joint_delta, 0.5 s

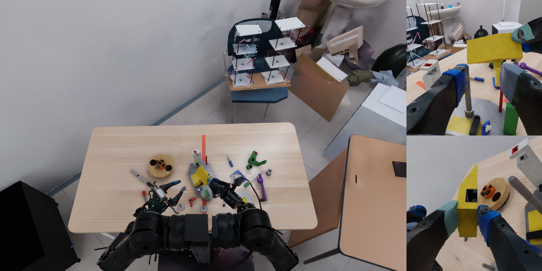R joints -22 32 -21 108 63 18 -2, 251 -36 224, 73 68 -10, 41 -55 -73, 18. L joints 24 -43 16 97 -13 -26 -42, 228 88 233, 61 -78 11, -78 -62 -4, 27. Camera -131 -18 1224, 52 1 -86, -2 -100 -2

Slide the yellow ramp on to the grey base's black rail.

R514493493474517509488485 L416566601340548515382501
